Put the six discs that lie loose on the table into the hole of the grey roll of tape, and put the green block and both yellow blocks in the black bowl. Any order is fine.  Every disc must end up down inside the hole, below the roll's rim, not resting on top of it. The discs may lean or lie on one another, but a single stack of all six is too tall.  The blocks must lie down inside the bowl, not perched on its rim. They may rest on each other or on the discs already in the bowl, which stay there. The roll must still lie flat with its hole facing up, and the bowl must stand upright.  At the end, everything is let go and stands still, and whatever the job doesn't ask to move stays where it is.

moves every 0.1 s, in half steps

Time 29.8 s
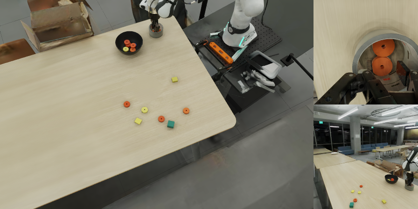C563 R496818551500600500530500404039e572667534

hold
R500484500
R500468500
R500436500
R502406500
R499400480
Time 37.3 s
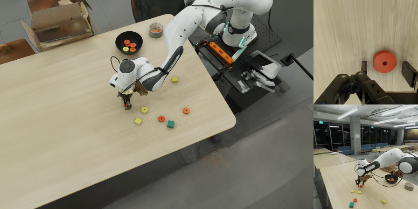C563 R456822417488599496531500405053e557719485

R500498502500500498460
R500498500500500498460
R500498500500500500460
R500500498500500500466
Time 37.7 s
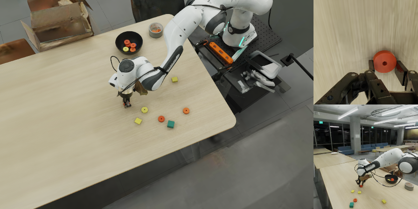C563 R456822417489599496530500405034e557719485

R502500498500500500466
R502486498500500500466
R500472498
R503438505
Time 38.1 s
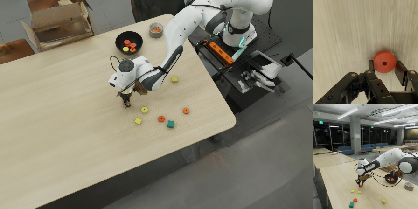C563 R456821416488599496530500405034e557718485

R507406515
R519392547
R535392582
R556420629505498493490
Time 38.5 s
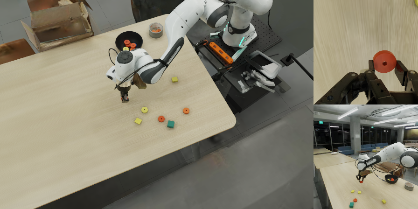C563 R455807420488599496529499404034e558708488

R570444663505498493490
R580470683503496493490
R590486691503496493490
R597492691501496494490
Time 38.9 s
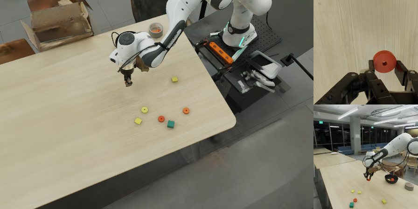C563 R460803444491600498529501404034e562690497

R600492689499496496490
R601488684499496496490
R598486681
R596486679498496498490
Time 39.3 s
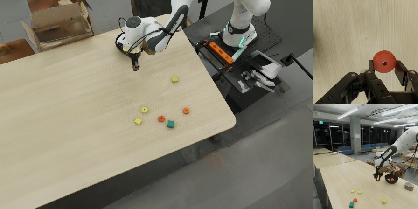C563 R469803470494600500529501404034e567677508

R592486678498498498490
R589488677
R587488675498498498490
R586490673
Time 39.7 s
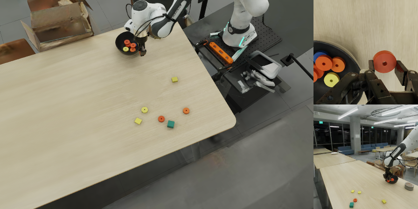C563 R477803493497600500529501404034e572669517

R583490670498496500490
R583490668498496500490
R581492666
R578492665498498500490
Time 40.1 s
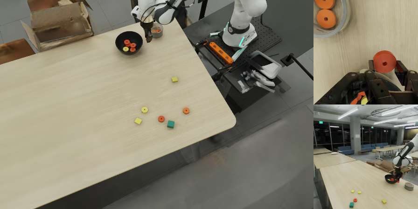C563 R486804520500600500529500404034e577664525

R578492663
R570490648498498502490
R564490631498498502490
R552490593
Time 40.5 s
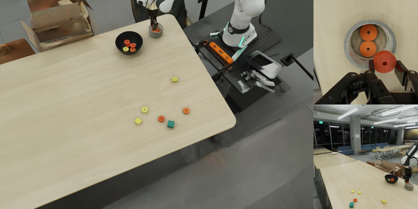C563 R495804546502600501528500404034e581661533

R541490563
R529492528
R523492509
R519492502
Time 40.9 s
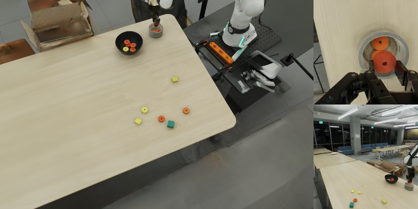C563 R497804552502600501529500404034e582661535

R516492500
R516492500
R516494500
R515494501
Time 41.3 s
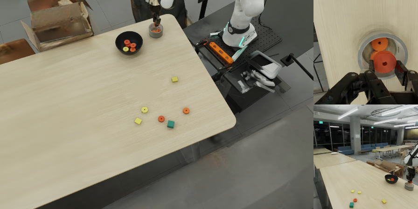C563 R498803552501600500529500404034e583660535

R511494502
R506496501
hold
hold
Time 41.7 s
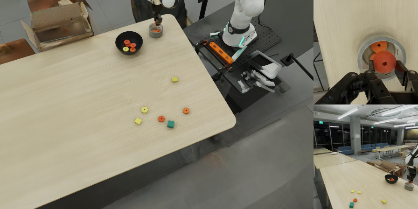C563 R500802552500600500530500404034e585659535

R496502499
R496502499
R496502501
R496502501
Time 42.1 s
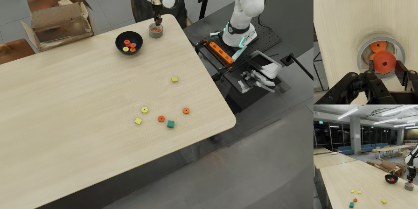C563 R500802552500600500530500405034e585659535

R496502501
R496502501
R496502501
R496502501
R496512499
R496520499
R496538499
R496554499
R498562498
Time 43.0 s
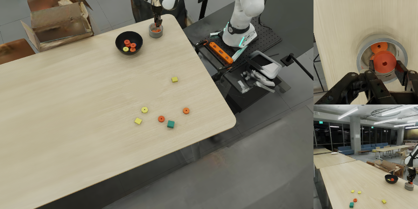C563 R500806552499600500529500404034e583660534

R498564498
R498556498
R498546498
R498532498
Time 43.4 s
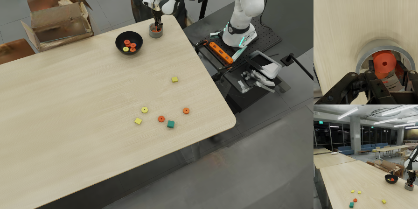C563 R501813552500600500529500404034e578663534

R500520500
R498512498
R498508498
R498506498
R498506498
R498506498
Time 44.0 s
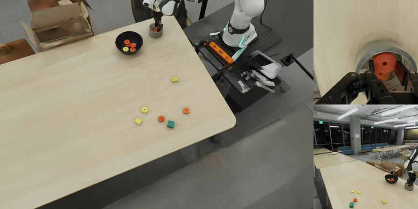C563 R501815552500600500529500404034e577664534

R498506498
R498506500500500500514
R498504500500500500505
R498502500500500500505
